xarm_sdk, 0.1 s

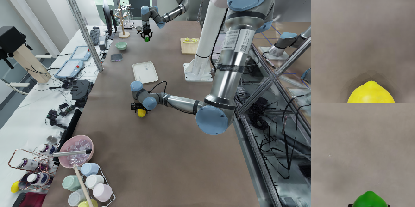R 534 -436 97, 0 0 -100, 98 17 0, 50. L 513 508 24, 0 0 -100, -100 8 0, 88. Camera 377 1057 922, 2 -58 -81, -100 -3 -1
right.set_servo_cartesian([534.5, -436.4, 97.5, -179.7, 0.1, 100.0])
right.set_gripper_position(481)
left.set_servo_cartesian([513.3, 508.1, 23.6, 179.8, -0.2, -94.4])
left.set_gripper_position(850)

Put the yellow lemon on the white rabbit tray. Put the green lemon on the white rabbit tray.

right.set_servo_cartesian([534.5, -436.5, 97.5, -179.8, 0.1, 100.0])
right.set_gripper_position(91)
left.set_servo_cartesian([513.4, 508.4, 23.7, 179.8, 0.1, -94.4])
left.set_gripper_position(448)
